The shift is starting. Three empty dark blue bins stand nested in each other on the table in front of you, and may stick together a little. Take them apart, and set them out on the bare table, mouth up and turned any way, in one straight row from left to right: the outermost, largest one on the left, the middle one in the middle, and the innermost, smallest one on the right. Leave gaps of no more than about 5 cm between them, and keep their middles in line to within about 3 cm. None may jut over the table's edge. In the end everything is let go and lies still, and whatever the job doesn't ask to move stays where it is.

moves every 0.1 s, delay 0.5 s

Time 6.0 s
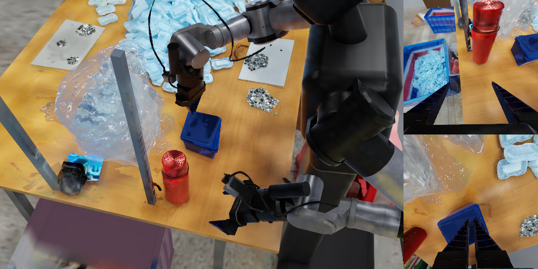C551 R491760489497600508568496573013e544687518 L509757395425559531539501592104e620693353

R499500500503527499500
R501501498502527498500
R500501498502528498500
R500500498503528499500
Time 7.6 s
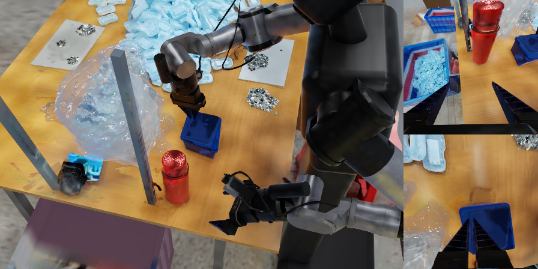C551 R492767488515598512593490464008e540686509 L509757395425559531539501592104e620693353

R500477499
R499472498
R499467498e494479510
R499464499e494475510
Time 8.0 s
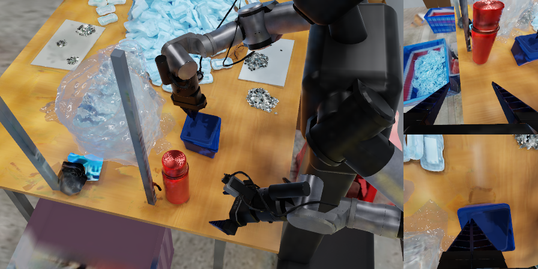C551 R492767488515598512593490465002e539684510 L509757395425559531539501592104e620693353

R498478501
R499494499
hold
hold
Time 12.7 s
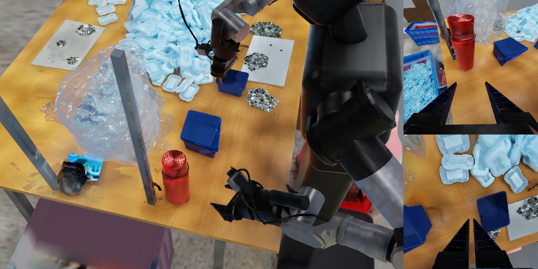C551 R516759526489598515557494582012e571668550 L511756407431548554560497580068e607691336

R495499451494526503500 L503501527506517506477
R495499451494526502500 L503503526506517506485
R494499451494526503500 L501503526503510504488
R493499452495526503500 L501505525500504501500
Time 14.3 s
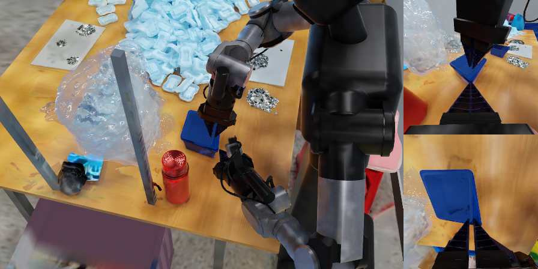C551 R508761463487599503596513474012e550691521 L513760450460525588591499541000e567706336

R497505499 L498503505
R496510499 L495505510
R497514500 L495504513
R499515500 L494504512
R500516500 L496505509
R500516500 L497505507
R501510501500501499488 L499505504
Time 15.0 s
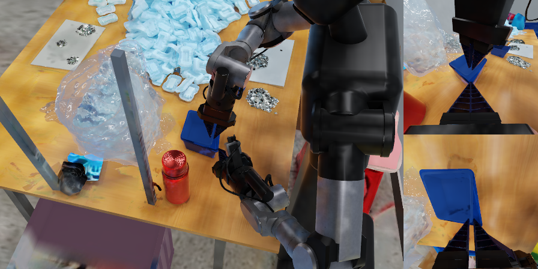C551 R507762463487599503595514474012e550692521 L512761452460526588591500541000e566708338

R501504501500501499488 L499505503
L500504501
hold
R501497500
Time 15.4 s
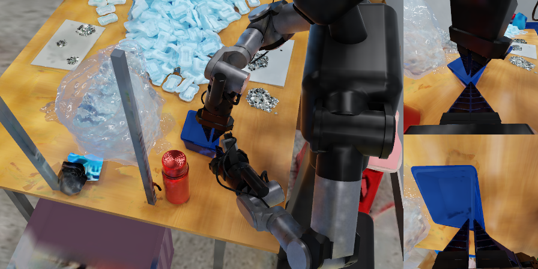C551 R506767463487599503595514474012e550693520 L510763456460526588591500541000e564710341

R501492500
R500481499
R498471499
R497465499
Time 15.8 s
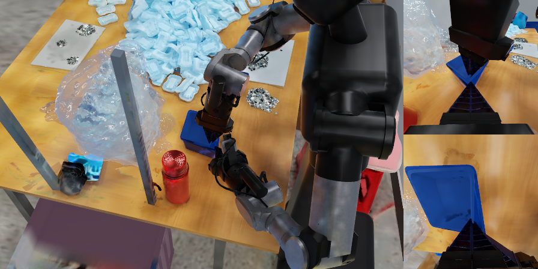C551 R506769463487599503595513473002e551693520 L510764456460526588591500541000e563711343

R498464499
R498477499e492485504
R498492499e495490503
hold
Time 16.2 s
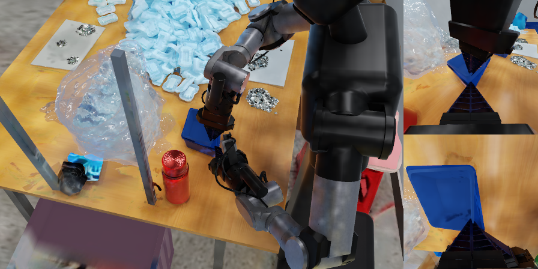C551 R507765463488599503595512473002e550692520 L510764457460526588591500541000e563711343

hold
hold
hold
R509499518 L503492494
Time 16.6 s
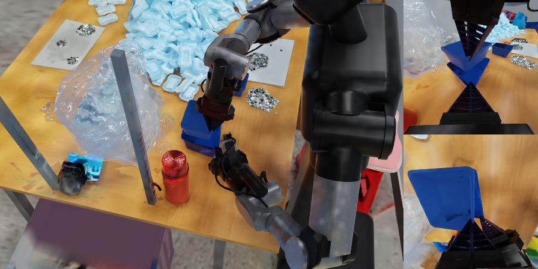C551 R506754463488599503595513473002e547687522 L510764457460526588591500541000e564711343

R518498537 L505485488
R523499545 L509482477
R523498542 L513483469
R523498543 L516483464
R523498544 L517482463
R521502539 L510489478
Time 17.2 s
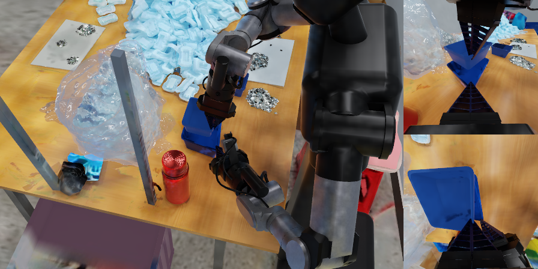C551 R510754471488599504595513473002e551685528 L511762454461526588591500541000e565709339

R518507534 L503497494
R512521519 L499498500
R506533509
R504541502
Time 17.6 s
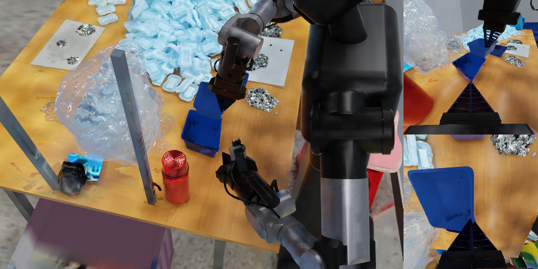C551 R518753487488599503595513473002e563681541 L516756443461526588591500541000e569702331

R503542501
R503531500
R503519501
R501510501
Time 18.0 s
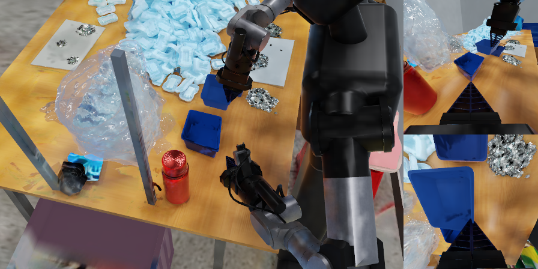C551 R523758498487599503595514473002e575677548 L518754439461526588591500541000e571698327

R502507500
R501504500500499500514
R501502500500499500511e503505498
R501502500500500500508e503505498
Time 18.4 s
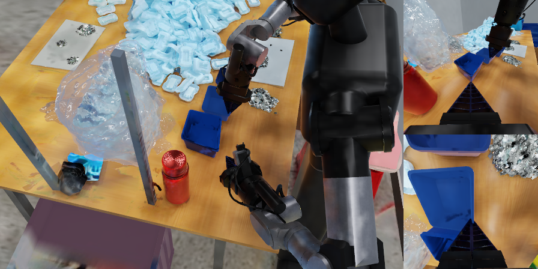C551 R523772499487599503595513473002e577684546 L518754439460526588591500541000e571697327

hold
hold
hold
hold
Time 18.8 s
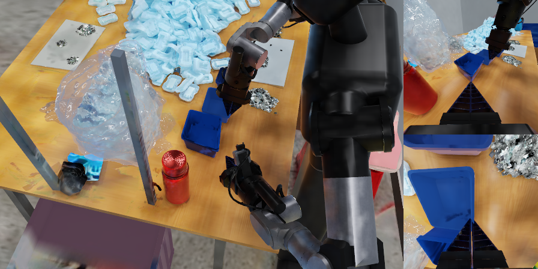C551 R524774498487599503596513473008e577685546 L518754439460526588591500541000e571697327

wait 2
R501490500
R502479499
R503470498
R502465498
R503460498
R503456498
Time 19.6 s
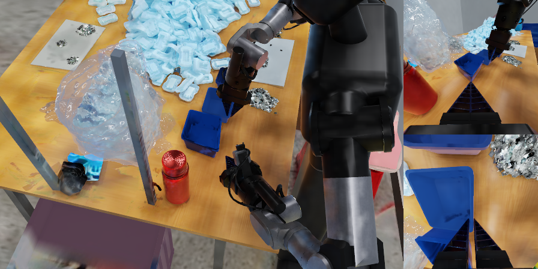C551 R524774498488599503595513473012e578685546 L518754439460526588591500541000e571697327

R501473498
R498491499e500501500
Re501505498
hold
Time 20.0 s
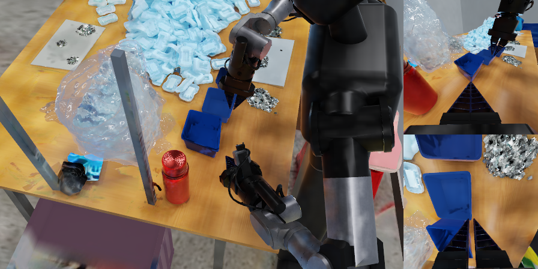C551 R526760498488599503595512472012e578680548 L518754439460526588591500541000e571697327

hold
hold
hold
hold
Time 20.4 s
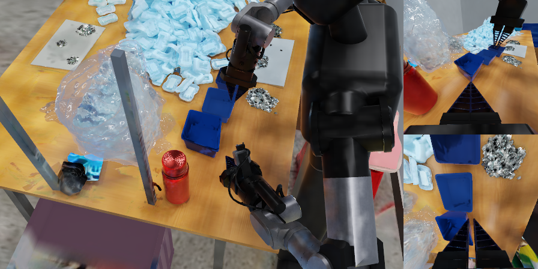C551 R526753498487599503595513473012e577676550 L518754439460526588591500541000e571697327

hold
hold
hold
hold
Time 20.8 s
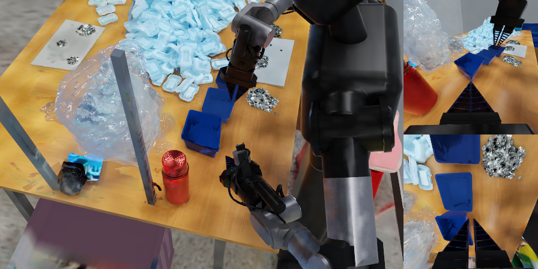C551 R526753498487599503595513473012e577677550 L518754439460526588591500541000e571697327

hold
hold
hold
hold
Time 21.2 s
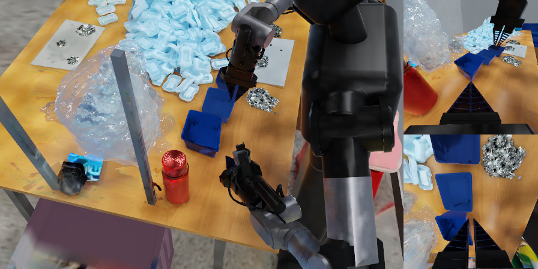C551 R526753498487599503595513473012e577677550 L518754439460526588591500541000e571697327

done
